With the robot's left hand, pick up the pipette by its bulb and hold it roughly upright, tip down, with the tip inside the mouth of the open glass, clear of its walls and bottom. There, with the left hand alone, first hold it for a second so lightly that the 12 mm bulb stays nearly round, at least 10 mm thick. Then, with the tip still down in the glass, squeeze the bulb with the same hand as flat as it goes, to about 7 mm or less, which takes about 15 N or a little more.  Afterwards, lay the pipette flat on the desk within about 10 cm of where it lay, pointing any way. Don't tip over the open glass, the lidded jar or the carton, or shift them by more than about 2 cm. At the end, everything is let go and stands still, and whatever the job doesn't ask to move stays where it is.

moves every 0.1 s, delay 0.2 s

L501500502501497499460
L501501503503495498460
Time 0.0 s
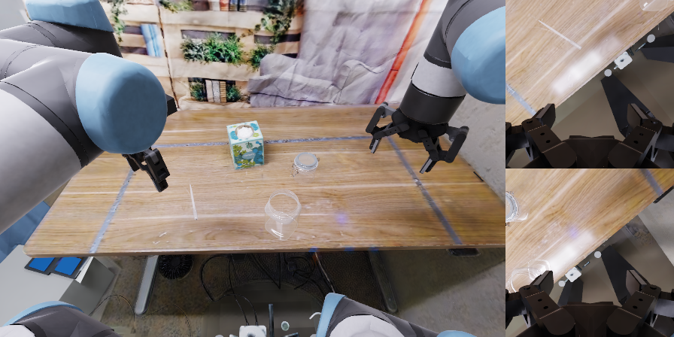C546 R570588334502600501577499436085 L444593329499600498577499436085

L504507508507487495460
L506513512511481492490
L509532516517472490460
L512548520522465488469
L513568522525460489481
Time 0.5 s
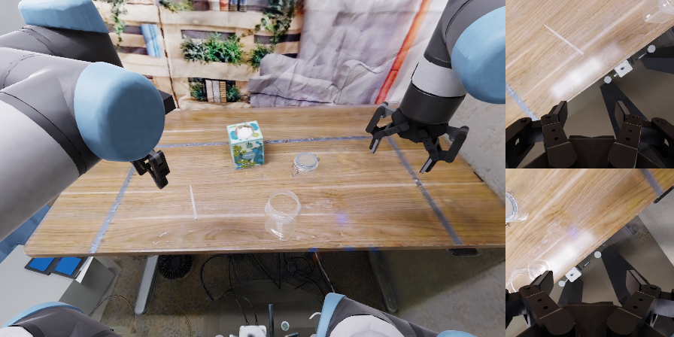C546 R570588334502600501577499436085 L445594332502600503582500443051

L514582522527458490481
L512593522528458492490
L511600522529459494500
L507602522528460497500
L504602522528461499500
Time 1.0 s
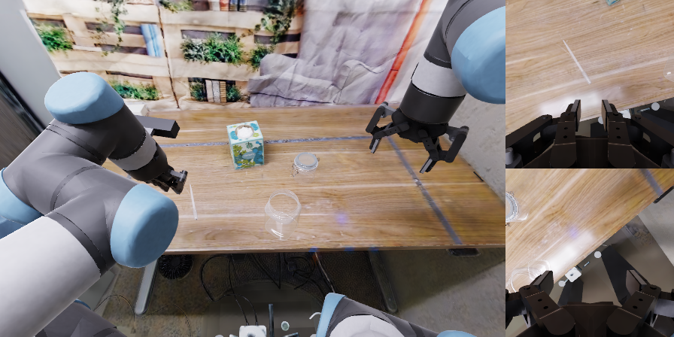C546 R570588334502600501577499436085 L450613339506595531598501480026

L500592520525465501500
L497582518522469502500
L494563514516478502500
L494547510510486502500
L494531506506492501500
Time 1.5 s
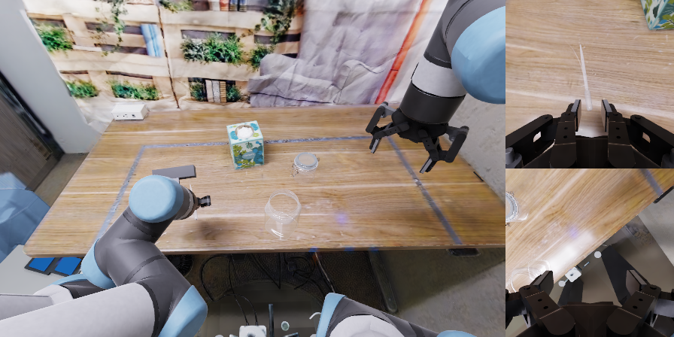C546 R570588334502600501577499436085 L452642347489583555598500518026

L495519503503496501500
L496511500
L497506499
L497504498
L498503498
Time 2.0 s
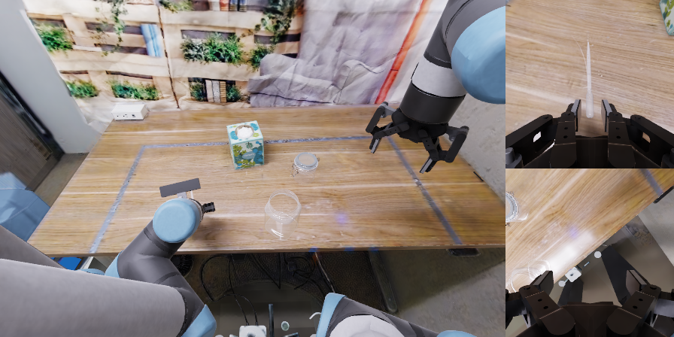C546 R570588334502600501577499436085 L451651349484579560596499528026

L498502498
L499501498
L499501499
hold
hold
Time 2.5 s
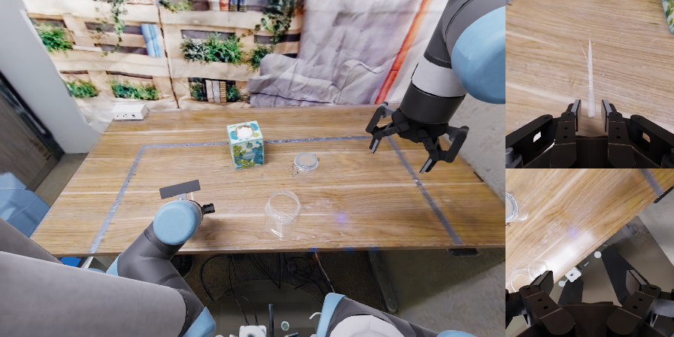C546 R570588334502600501577499436085 L450652349483578560596500528026

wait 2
L500502502
L500505503
L499511508500498500500
L498517513
L498519515
L498520516
L498517514
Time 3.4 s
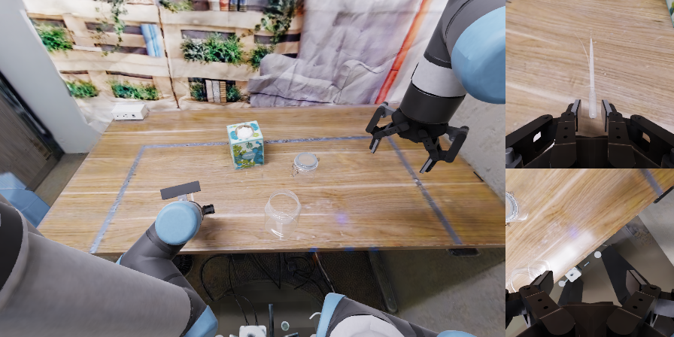C546 R570588334502600501577499436085 L450654350482579559596500529026

L498513512
L499509508
L500505506
L501503504500499499486
L501501503500499499486
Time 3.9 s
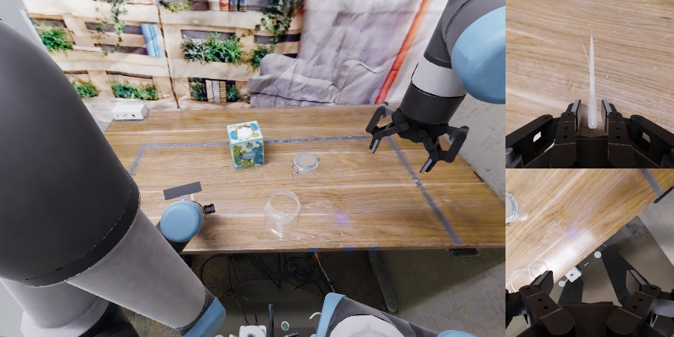C546 R570588334502600501577499436085 L449659354481579559596500530026

L501500502500499499486
L501500502
hold
hold
hold
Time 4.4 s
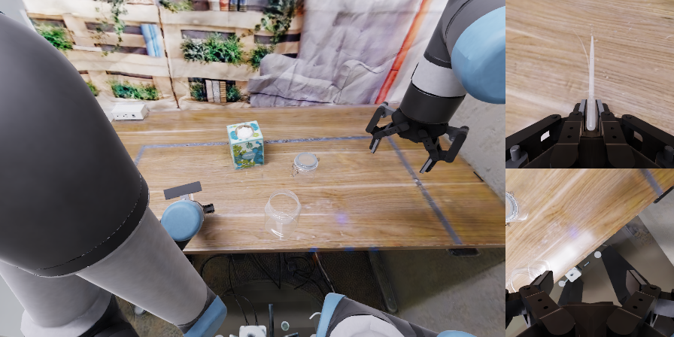C546 R570588334502600501577499436085 L449660354481579559595500530012

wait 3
L500495499
L500490500
L501474500
L502460500
L506440499
L509424499499501500500
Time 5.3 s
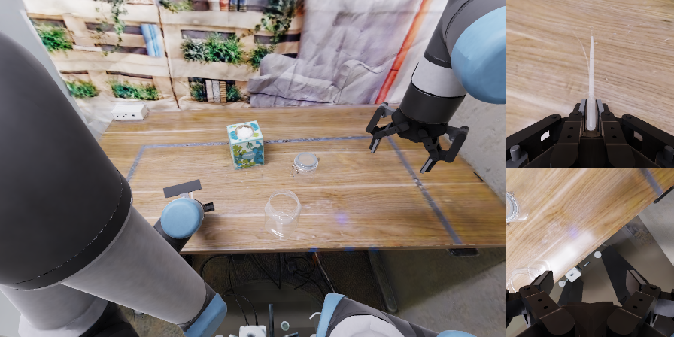C546 R570588334502600501577499436085 L449657354481579558595500531012

L515412497493503498500
L520404496488504496500
L527403493480507494500
L532404491474508493500
L538411489468510492500
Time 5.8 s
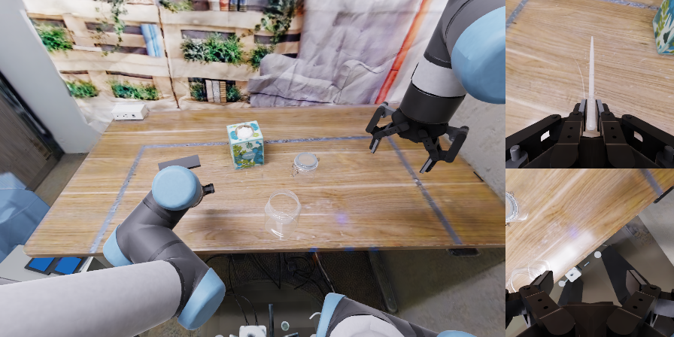C546 R570588334502600501577499436085 L453636355483582555596500529012

L542418488464511492500
L547428488461512492500
L550435488459513492500
L554444488458513493500
L557450488457513494500
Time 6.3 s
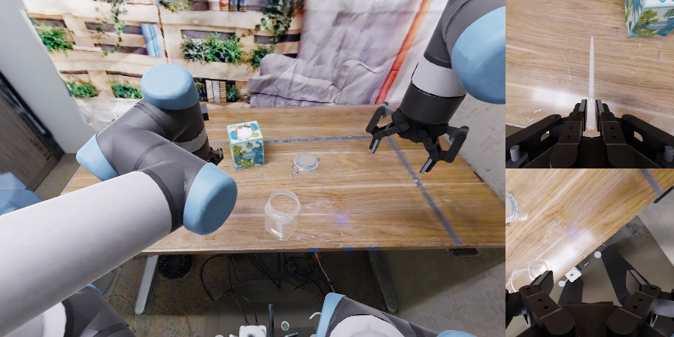C546 R570588334502600501577499436085 L465611352494596526598501519012

L560458488457513495500
L563463488456513496500
L567470488456513498500
L571475488456513499500
L575482487458512500500
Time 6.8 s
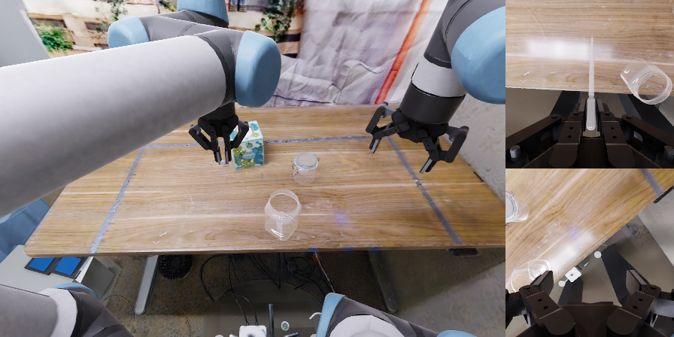C546 R570588334502600501577499436085 L482597349500598482600501505012

L579488487459512501500
L575494488466510502500
L571499489471509502500
L557502491479506502500
L545504493486504501500
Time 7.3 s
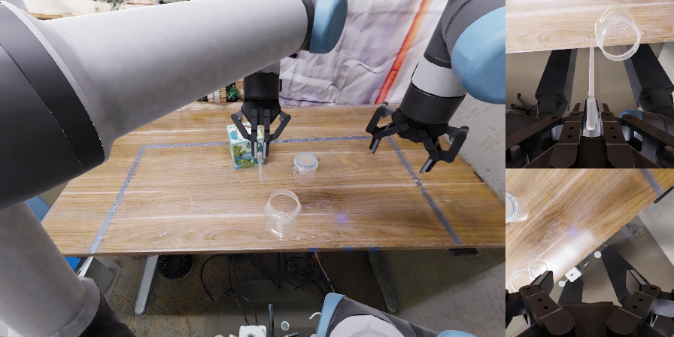C546 R570588334502600501577499436085 L504592345495582443600500492012

L530503495491503501500
L518502497495502500500
L510501498
L505501499
L503501500
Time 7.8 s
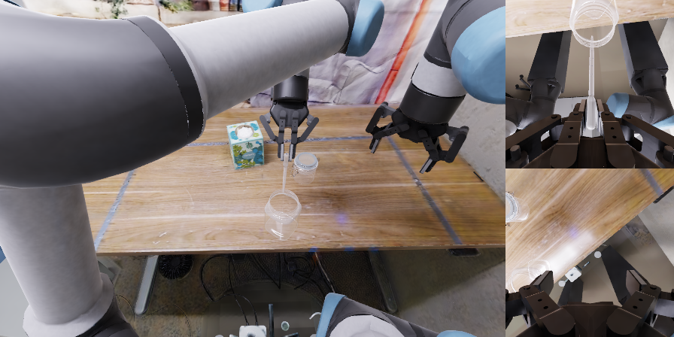C546 R570588334502600501577499436085 L516593343491572431599500488012

L502501500
hold
hold
hold
hold
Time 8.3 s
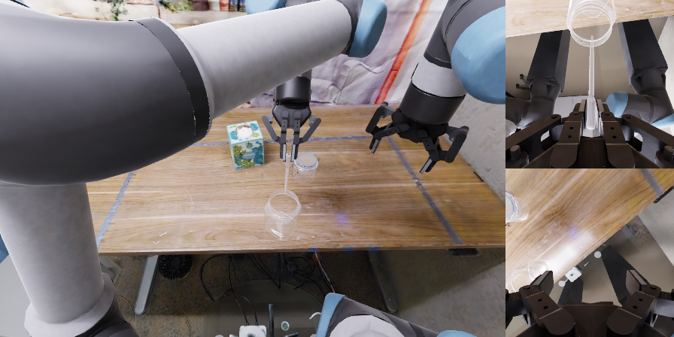C546 R570588334502600501577499436085 L517593343491571431599500487012

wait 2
L500504499
L499508498
L499520497
L498531496
L498539496
L498545496
L498541497
L499535497
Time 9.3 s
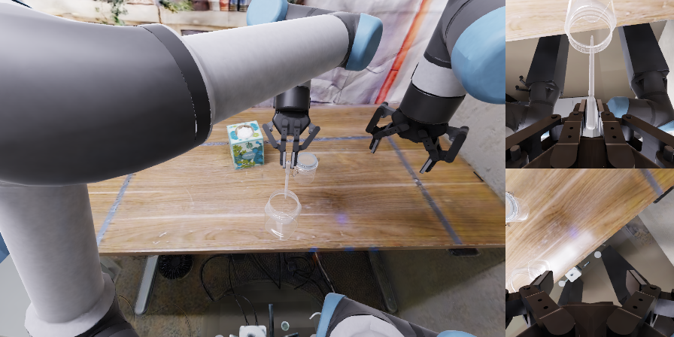C546 R570588334502600501577499436085 L517599343491572431599499487012

L499524498
L499515498
L499509498
L499505498
L499504498
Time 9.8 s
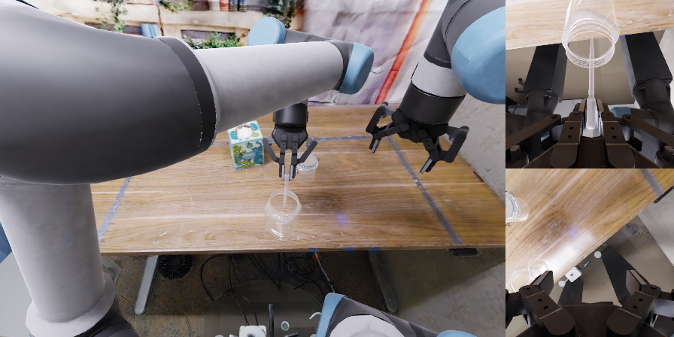C546 R570588334502600501577499436085 L517608342491572431599499487012

L499503499
L499502499
hold
hold
hold
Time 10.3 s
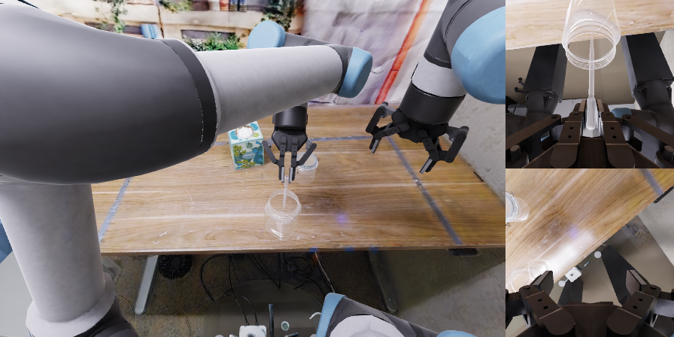C546 R570588334502600501577499436085 L517609342491571431599500487012

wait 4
L500499501500500500488
L500499501500500500488
L500499501501500500488
hold
L500499501501500500494
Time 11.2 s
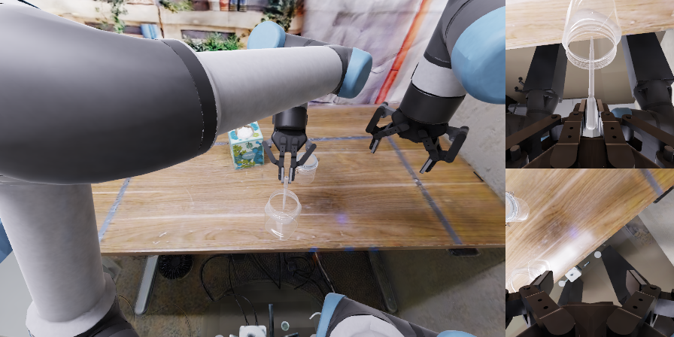C546 R570588334502600501577499436085 L517609342491571430599500487009

L500499500500500500494
L500499500500500500494
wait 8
L500495500
L500489500
L500474500
L500461500
L488449502506498499494
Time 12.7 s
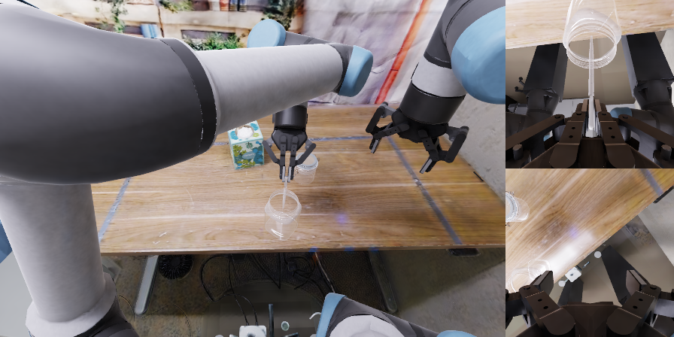C546 R570588334502600501577499436085 L517608342491571431599500487006

L476441504512496499494
L461452507522493498494
L449465509530491498494
L441484511536489498494
L436499512540488498494
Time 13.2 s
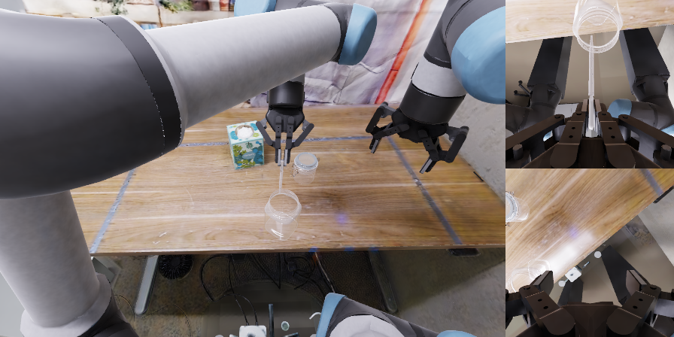C546 R570588334502600501577499436085 L512594343493577437599500490006

L433513512542487499494
L432522513542487500494
L432531513542486501494
L432537513542486502494
L432544512541486504494
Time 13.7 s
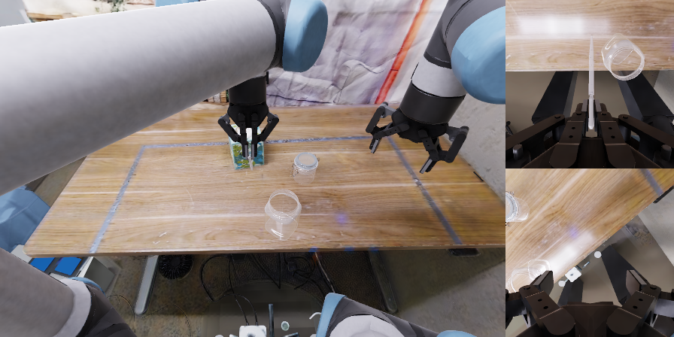C546 R570588334502600501577499436085 L494593346500596473600500501006

L433549512541487505494
L434556511540487506494
L436561511539488506494
L439569510537488507494
L441574509535489507494
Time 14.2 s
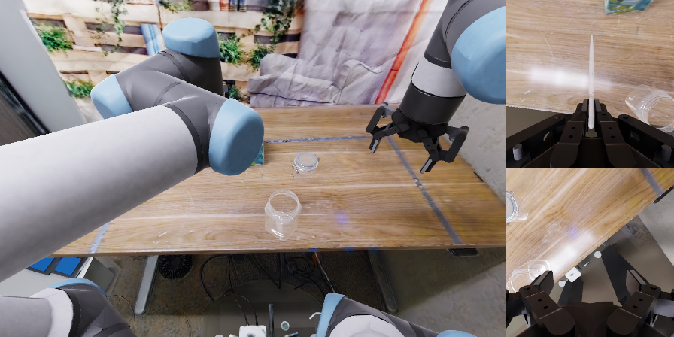C546 R570588334502600501577499436085 L474606350497599516599500515006

L446581507532490507494
L449586506529490507494
L456591504523492506494
L462594502518494505494
L471587499512496504494
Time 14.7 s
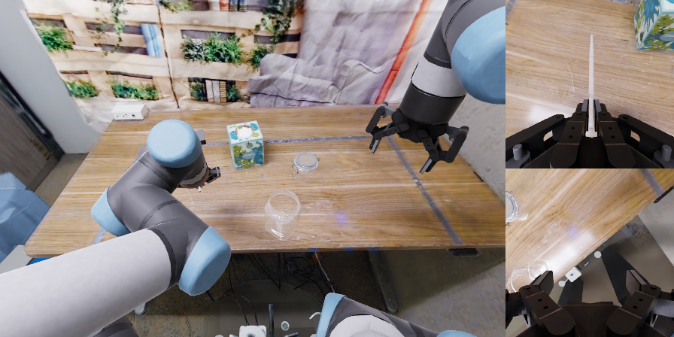C546 R570588334502600501577499436085 L458628354487587548597500526006

L478580497507497503494
L485563496504498502494
L489548496
L493532496
L495520497
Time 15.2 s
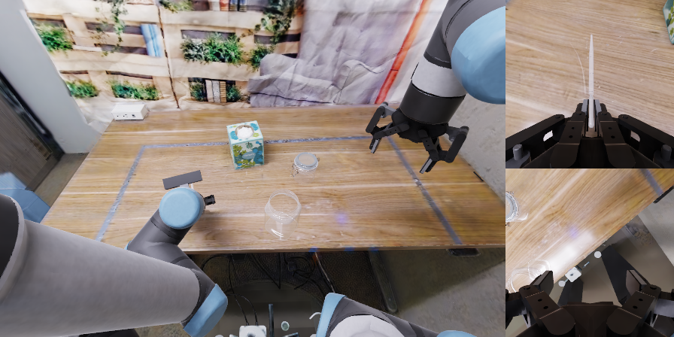C546 R570588334502600501577499436085 L451653355482579559595499530006

L496511497
L497506497
L497504497
L497503497
L497502498
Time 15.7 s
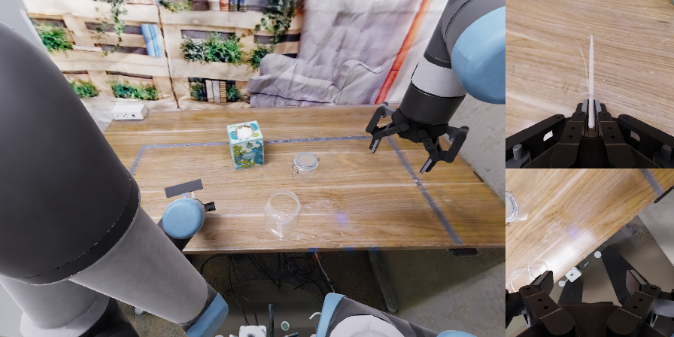C546 R570588334502600501577499436085 L450659355482579559595499531006

L498502498
hold
hold
hold
hold
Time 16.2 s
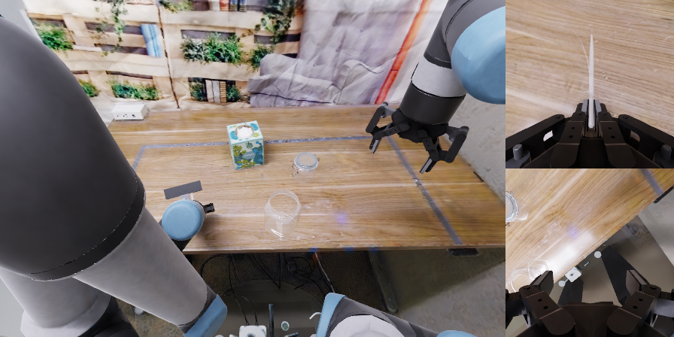C546 R570588334502600501577499436085 L449659354481579559595500531006

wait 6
L501499501500501500524
L501499501500501500524
L501499501500500500524
L501499501500500500524
L500493500500500500515
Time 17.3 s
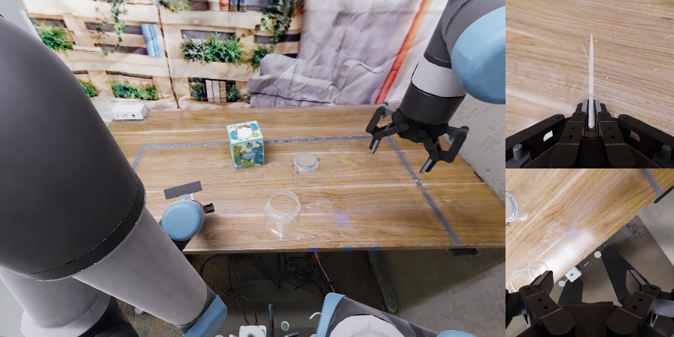C546 R570588334502600501577499436085 L449659354481579559595500530011

L500488500
L501471495
L503456492
L505445485
L506437480
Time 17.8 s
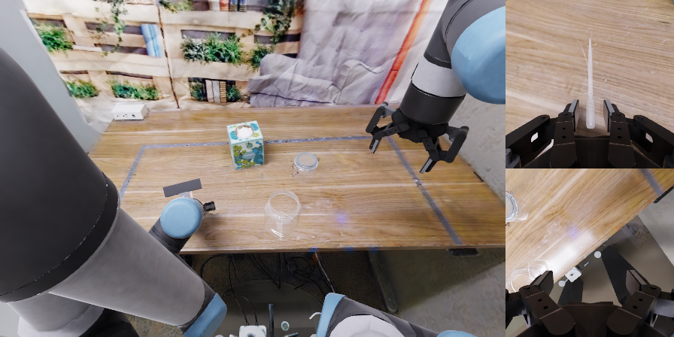C546 R570588334502600501577499436085 L449656354481579559595500530030

L505445480
L504455482
L502470487
L501482492
L501491496
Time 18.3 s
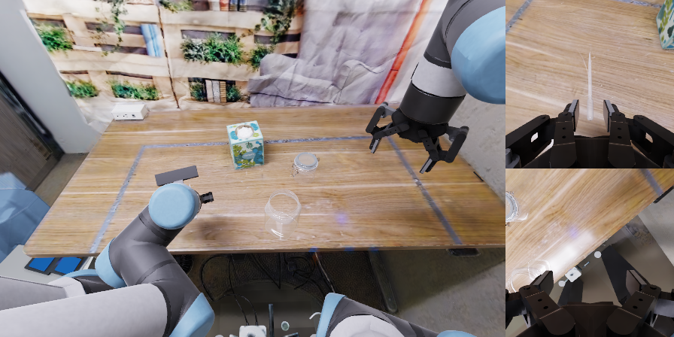C546 R570588334502600501577499436085 L451640349481579559595500530030

L500496498
hold
hold
hold
hold
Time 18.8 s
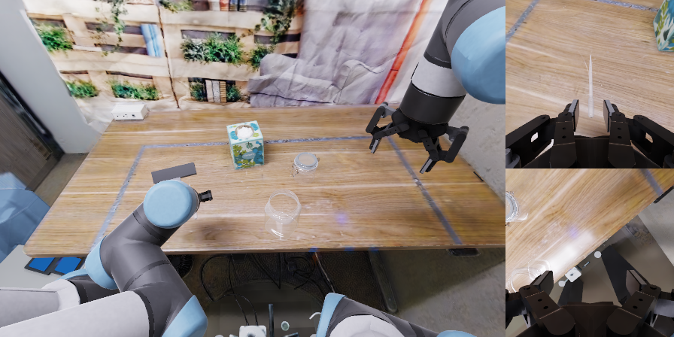C546 R570588334502600501577499436085 L451637348481579559595500530030

hold
hold
hold
hold
hold
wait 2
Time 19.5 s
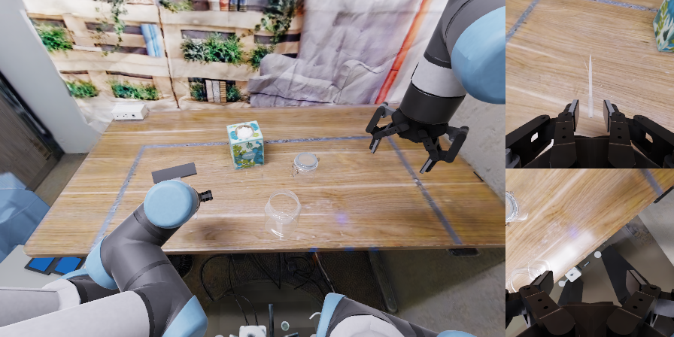C546 R570588334502600501577499436085 L451637348481579559595500530030

hold
hold
hold
hold
hold
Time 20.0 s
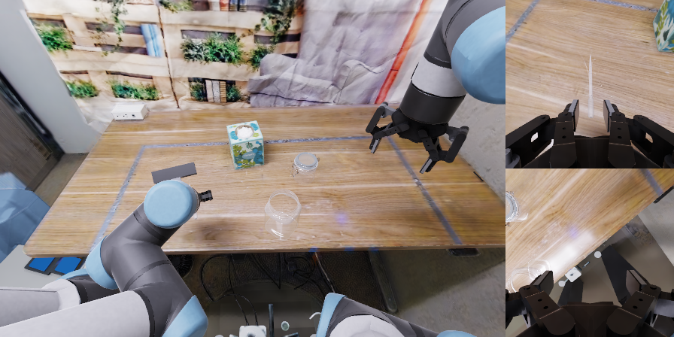C546 R570588334502600501577499436085 L451637348481579559595500530030

done
